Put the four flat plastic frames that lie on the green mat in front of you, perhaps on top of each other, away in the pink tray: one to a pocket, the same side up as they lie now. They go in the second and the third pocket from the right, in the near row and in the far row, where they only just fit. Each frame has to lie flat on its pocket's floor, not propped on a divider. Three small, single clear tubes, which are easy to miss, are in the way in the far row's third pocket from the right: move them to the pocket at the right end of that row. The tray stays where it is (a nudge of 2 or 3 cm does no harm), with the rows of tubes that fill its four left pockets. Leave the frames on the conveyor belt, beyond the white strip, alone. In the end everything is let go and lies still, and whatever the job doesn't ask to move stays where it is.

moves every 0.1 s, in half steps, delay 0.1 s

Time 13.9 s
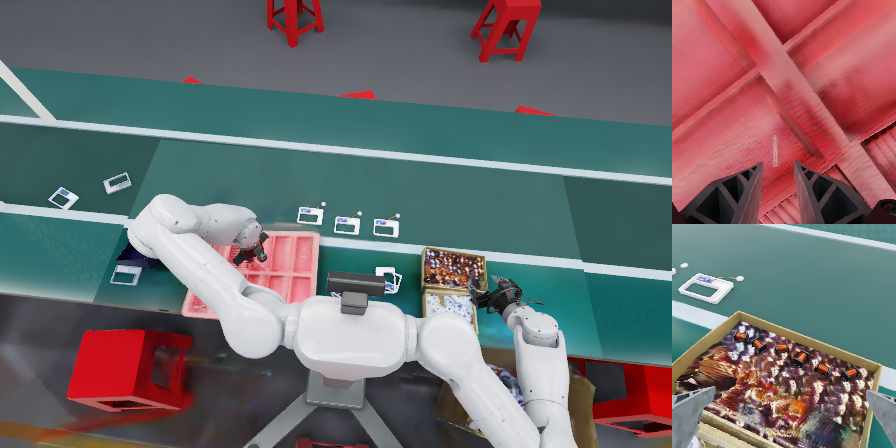C563 R620774341480559578596498527082e605705225 L435805369500600500435500424017e413673335

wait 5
L499504502
L501506503
L500518507
L503530511
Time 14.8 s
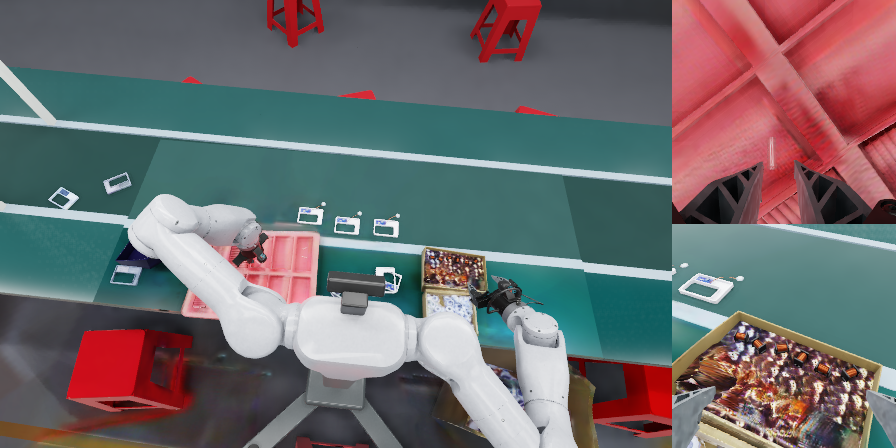C563 R620774341480559578596498527082e605705225 L435806369500600500435500424017e413675336

L501536505
L501538503
L499528502
L499516502
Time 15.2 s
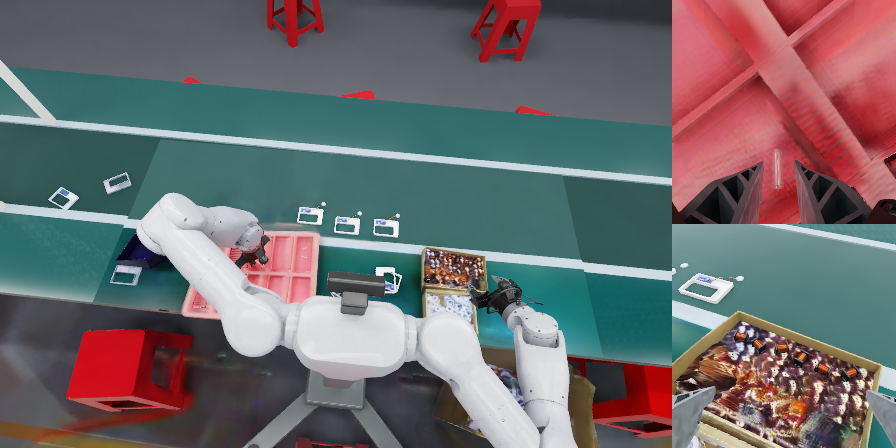C563 R620774341480559578596498527082e605705225 L435813369500600500435500424017e415679339

L501506505
L501502505
L500500504500498500483
L500500504500498500483
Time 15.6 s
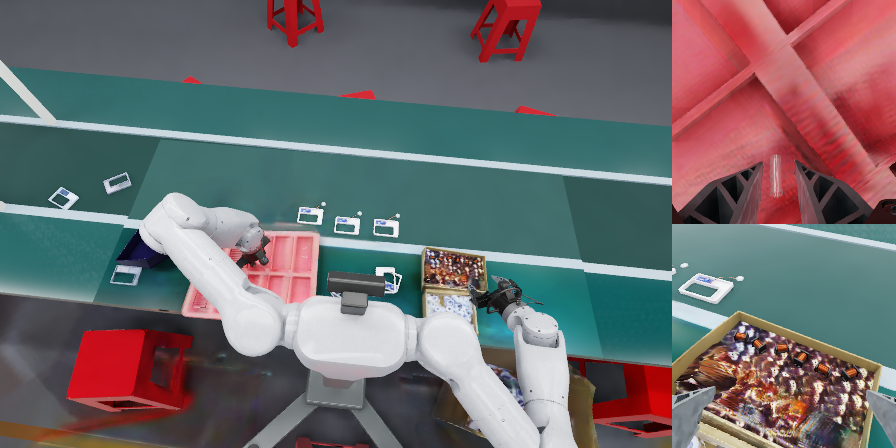C563 R620774341480559578596498527082e605705225 L435814369500600499435500424007e415680340

L502500504502500501494
hold
hold
hold
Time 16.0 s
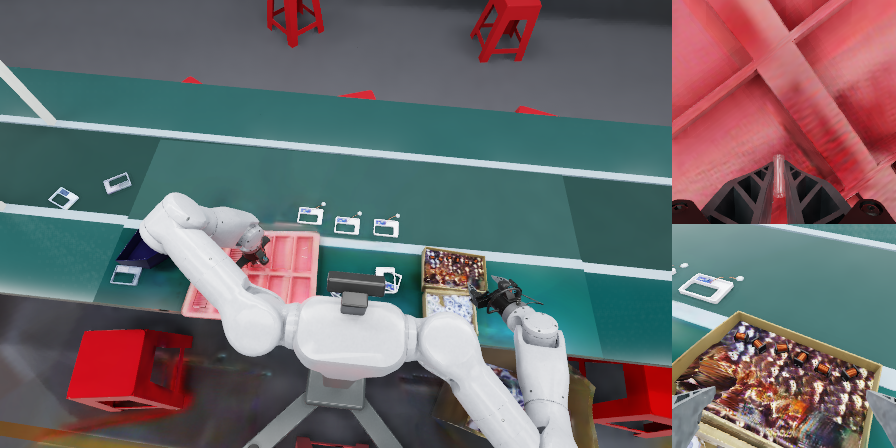C563 R620774341480559578596498527082e605705225 L435814369500600500435500424005e415680340

hold
L501494503
L501490503
L502474501
L502462497
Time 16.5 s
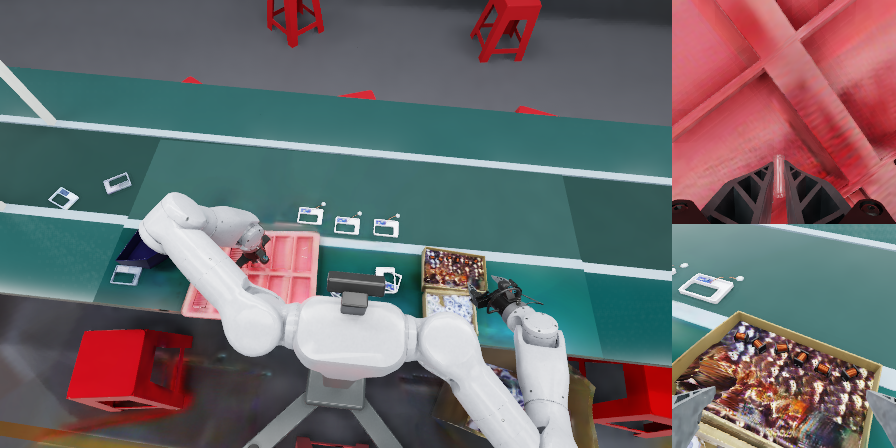C563 R620774341480559578596498527082e605705225 L435812370499600500435500424005e415678339

L529464499501488498496
L553470497501478498496
L592482495498466499496
L619494492498456499496
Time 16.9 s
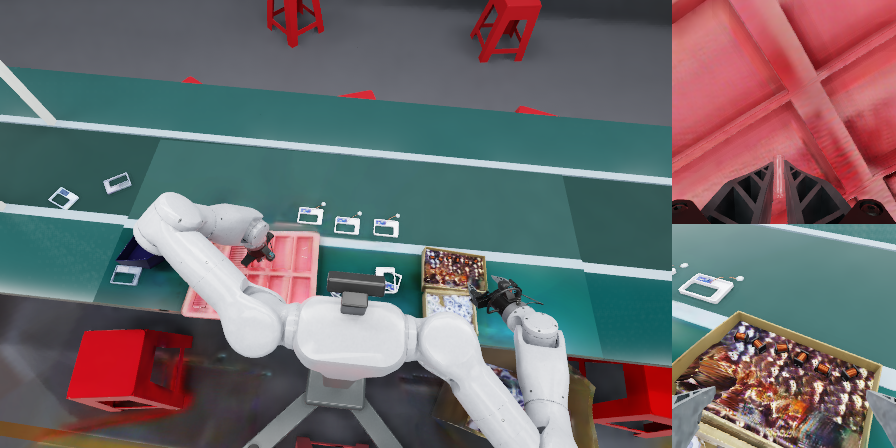C563 R620774341480559578596498527082e605705225 L445806369500600501450500413005e416677339

L634500487498454499496
L635502486498454499496
L615510488499464497496e528554538
L591518489499472497496e525554532
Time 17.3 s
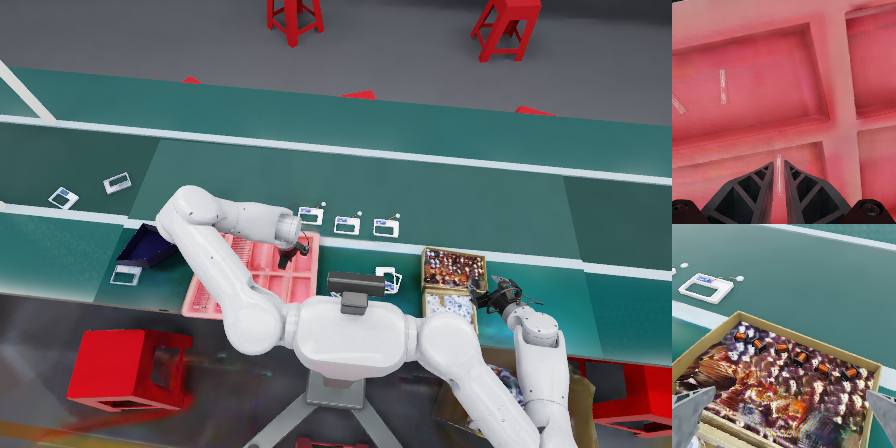C563 R620774341480559578596498527082e605705225 L470806368500600501482501402005e422683347

L549530492498484499496
L523538497
L505532496
L504522498
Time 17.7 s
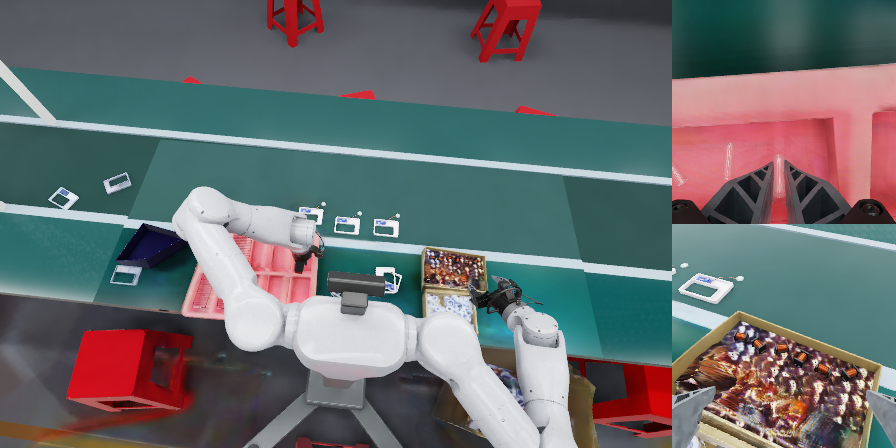C563 R620774341480559578596498527082e605705225 L477812366500600500489500401005e426691351

L503512499
L502504501
hold
Le509492505
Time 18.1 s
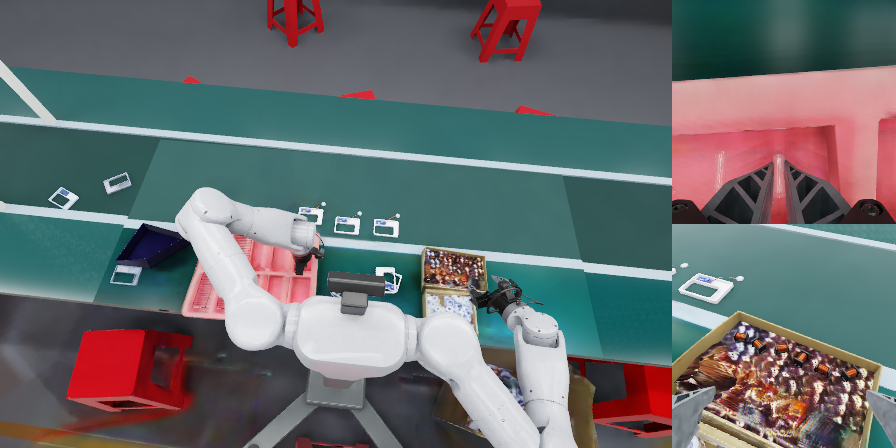C563 R620774341480559578596498527082e605705225 L477814366500600500489500401005e427692351

Le509492505
hold
hold
hold
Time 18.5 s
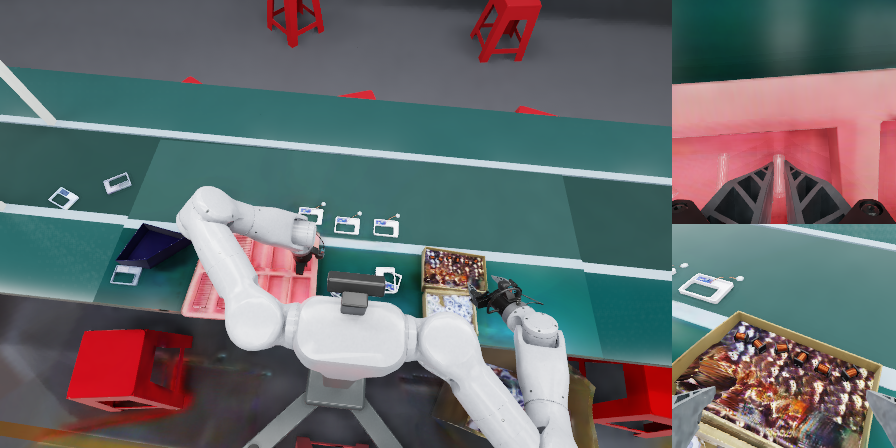C563 R620774341480559578596498527082e605705225 L477814367500600500489500401005e427691352

hold
L501500498500498500514
L500500500500500500513
L500494500500500500509
L501488498
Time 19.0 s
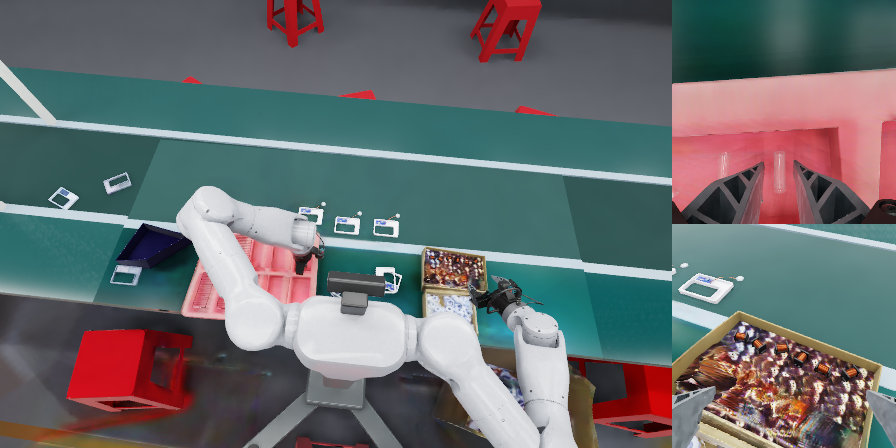C563 R620774341480559578596498527082e605705225 L477813367500600500489500401016e427690351

L503466495
L506446494500496500500
L530440481500478500500
L556440466501462498500e496492495
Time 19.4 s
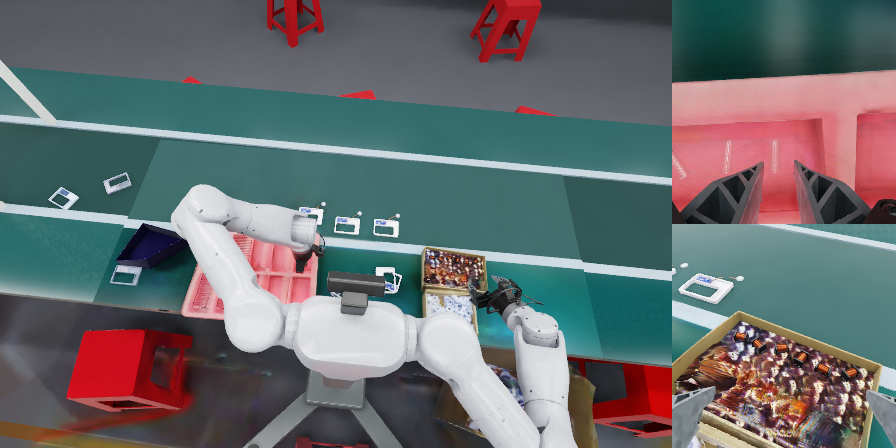C563 R620774341480559578596498527082e605705225 L479804365499600500497500400016e426688350

L588460443502446497514e512530512
L602480431500436500514
L619492408497426501507e588526548
L630496396496414502500e624516558
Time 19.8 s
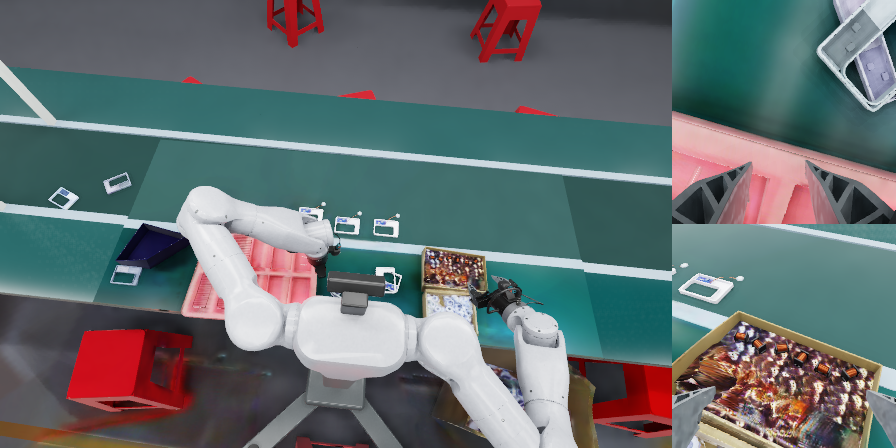C563 R620774341480559578596498527082e605705225 L496799356503600501533500406029e431691353

L632496390498406508500e644522556
L626498384496402511500e649542548
L595498396496420511500e621548531
L568500422496450507500e582548515
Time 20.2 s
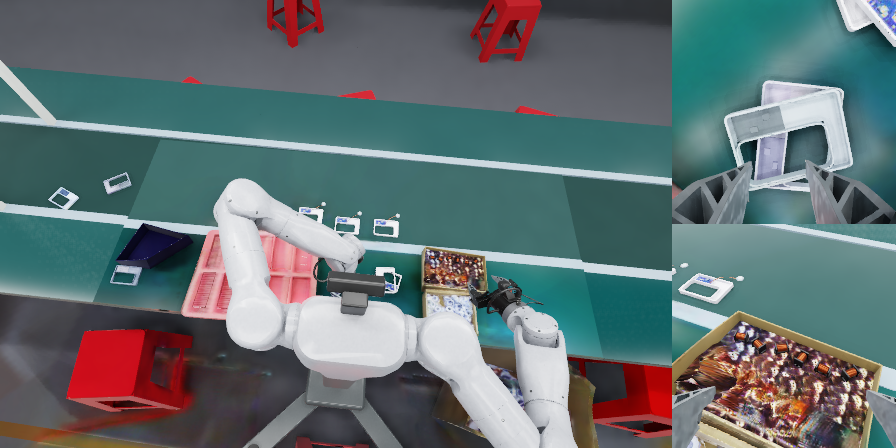C563 R620774341480559578596498527082e605705225 L518799339500600501580501440029e448695360

L536500463497484501500
L511500490
hold
Le496510500
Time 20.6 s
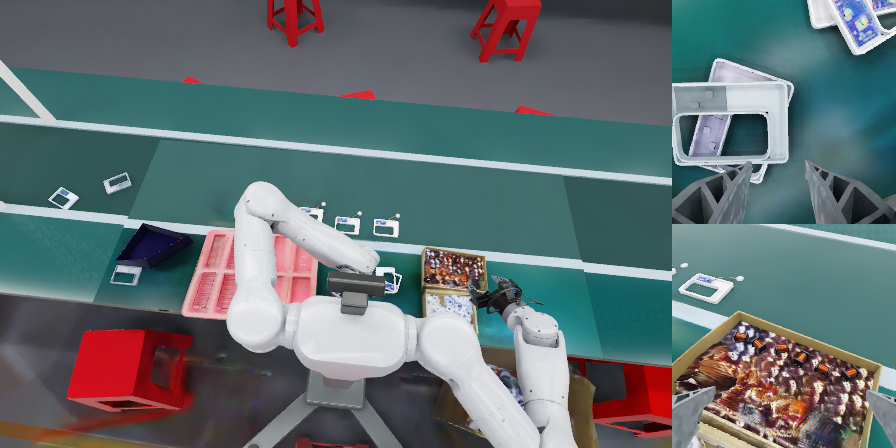C563 R620774341480559578596498527082e605705225 L522799335500600500584500445029e456700361

Le496510500
hold
hold
hold
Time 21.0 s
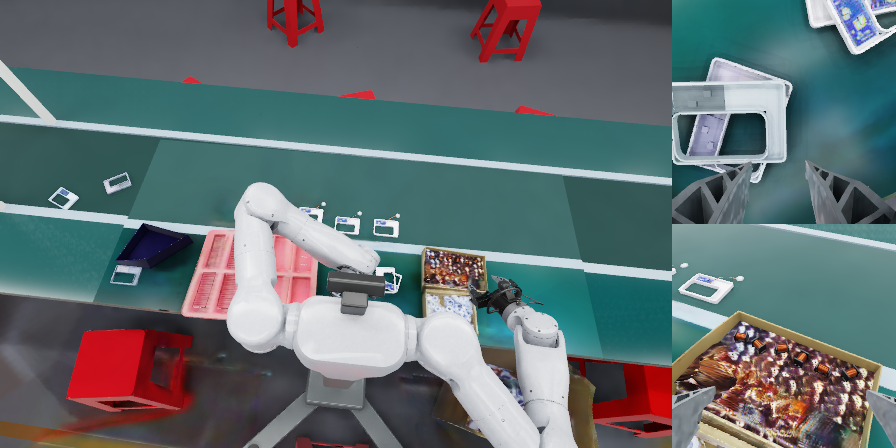C563 R620774341480559578596498527082e605705225 L522799334500600500584500445029e456701361

L499504502
L501508503500498500500
L500524504500496500500
L498538503500496500500
L497552498e499544495
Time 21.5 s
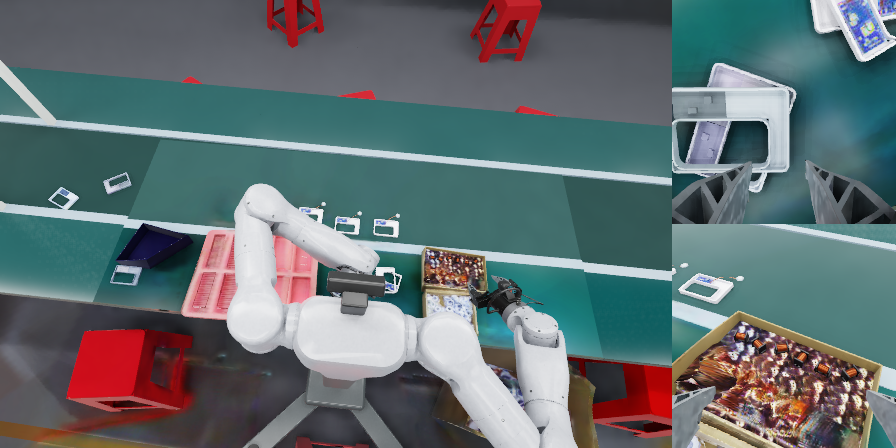C563 R620774341480559578596498527082e605705225 L522803336500600501585500447029e456704361

L498558496e503548495
L495552492
L499540495
L500522496
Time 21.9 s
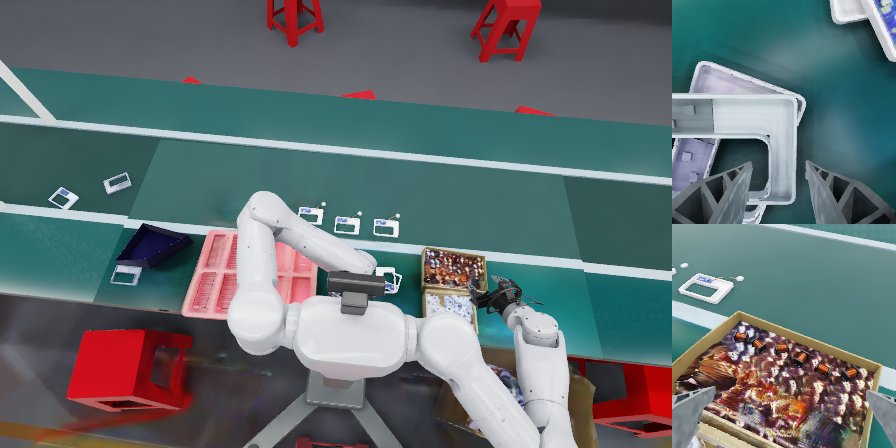C563 R620774341480559578596498527082e605705225 L522813336500600501585500448029e457710360

L500510496
L501504498500500500471
L499502497500500500471
L499502497498500499485
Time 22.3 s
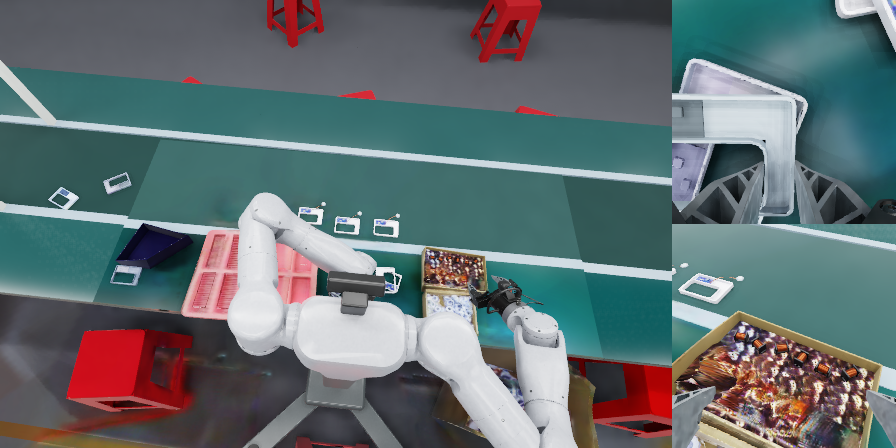C563 R620774341480559578596498527082e605705225 L522814336500600500585500448015e457711360

L499502497500500500486
L498500499500500500486
L498500499
L498496499
L500490500
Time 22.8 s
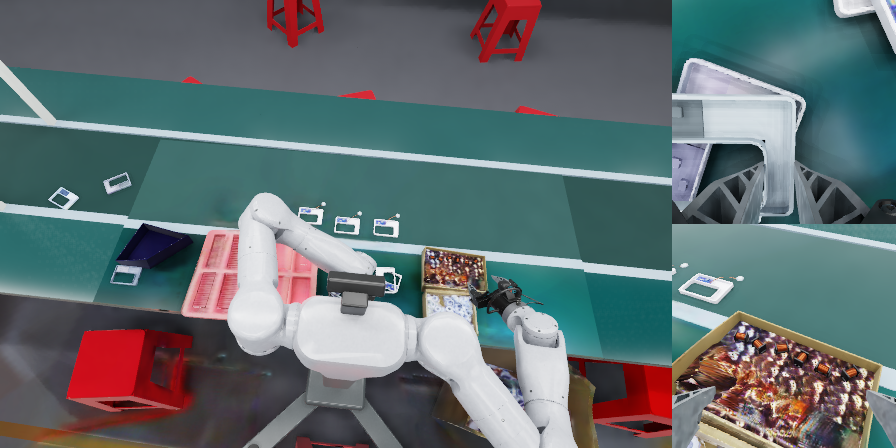C563 R620774341480559578596498527082e605705225 L522814335500600500585500448015e457711360

L493468503500502500490
L488448509500506500490
L455444524501518503490
L423448538502528504490
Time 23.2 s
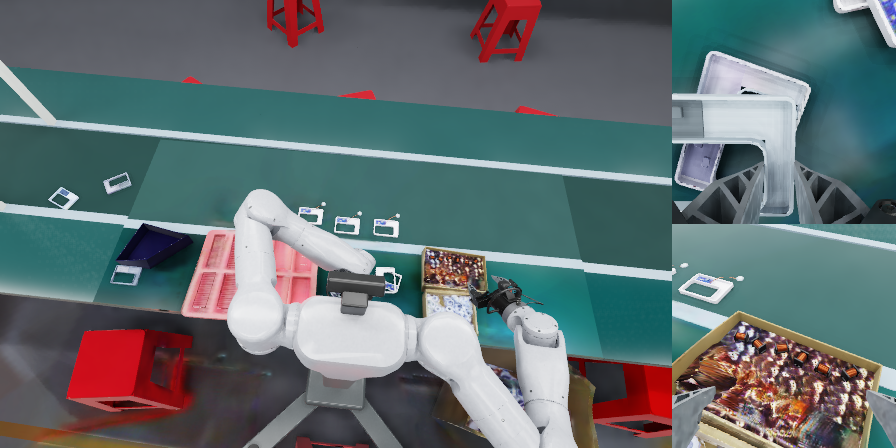C563 R620774341480559578596498527082e605705225 L517806336499600499581501441015e451705360

L396468549501534505490
L380486552499538506490
L372496554499538506490
L371498551499538506490
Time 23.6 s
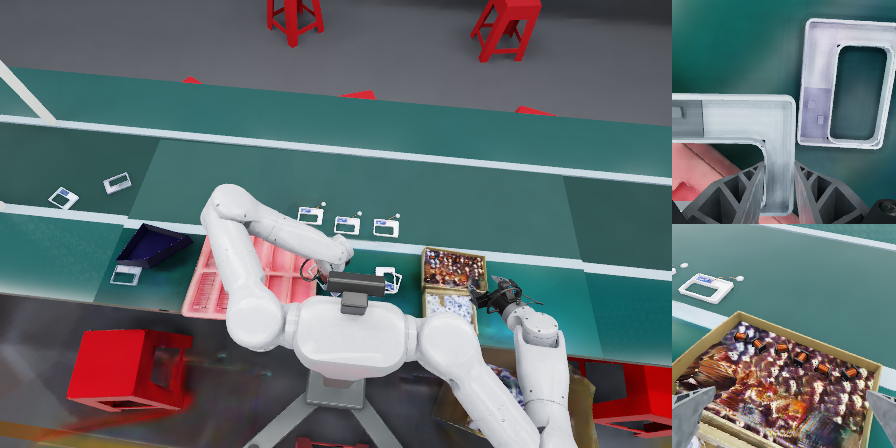C563 R620774341480559578596498527082e605705225 L494802347495600500559503419015e433696354

L372502549498536508490
L373506547498536508490
L372508549495536509490e447458452
L365508549495538509490e477426468
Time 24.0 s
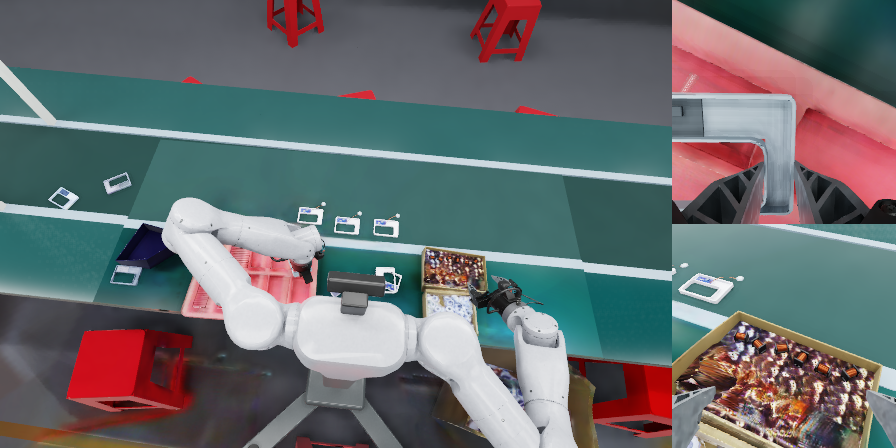C563 R620774341480559578596498527082e605705225 L470804356491600500533503406015e417691344

L353504558496544511490e496414479
L343504559494546513490e506422483
L366502552496536511490
L398500541497526510490
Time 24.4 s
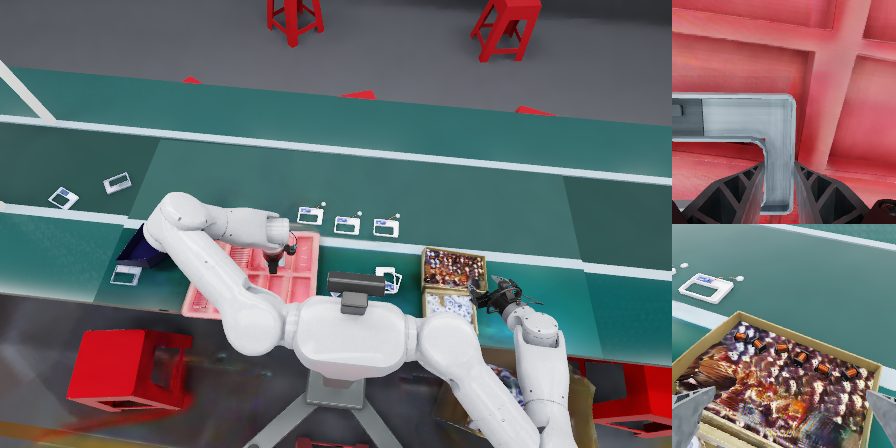C563 R620774341480559578596498527082e605705225 L443805366485599500503501400015e416680341

L446498524497516505490
L474498512
L494498506
hold
